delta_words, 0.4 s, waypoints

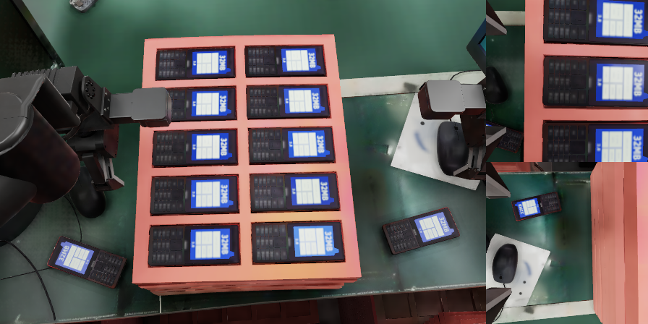R 331 732 293, -17 99 0, -4 -1 100, 107. L -195 741 279, 18 98 1, 3 0 -100, 107. Camera 914, 0 94 34, 100 0 0

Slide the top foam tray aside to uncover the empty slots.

R right 2 down 44 near 4 tipaway 0 L right 50 down 10 tipaway 0
